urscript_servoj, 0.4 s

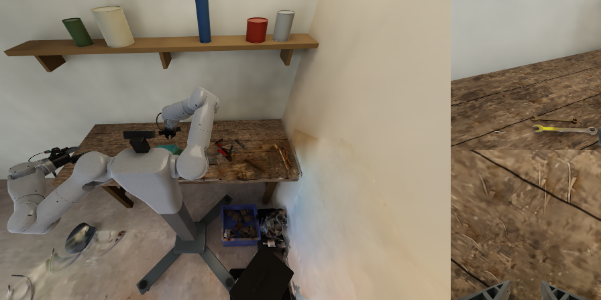R joints -148 78 135 -97 161 28 -20, 428 63 123, 18 31 -93, 51 -84 -18, 16. L joints 156 -46 -160 -91 -59 4 -72, 248 505 215, 84 -47 -26, -48 -88 3, 83. Camera -399 -332 942, 65 0 -76, -1 -100 -2
servoj([-2.5801, 1.3681, 2.3625, -1.6890, 2.8104, 0.4874, -0.3509]) # right
rq_move(205) # right
servoj([2.7185, -0.8105, -2.7961, -1.5825, -1.0336, 0.0667, -1.2600]) # left
rq_move(0) # left

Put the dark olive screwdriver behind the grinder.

servoj([-2.4153, 1.1025, 2.2059, -1.8428, 2.9078, 0.5747, -0.4255]) # right
rq_move(192) # right
